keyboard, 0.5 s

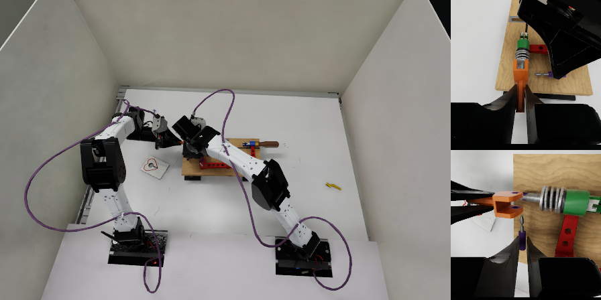R -148 875 445, -31 86 41, 95 32 4, 9. L -190 859 497, 97 25 4, 4 0 -100, 10. Camera 984, 0 88 47, 100 0 0

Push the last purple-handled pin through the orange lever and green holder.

R> f2 w4 i1 e1 x9 L> d2 f11 w3 i1 e1 x10
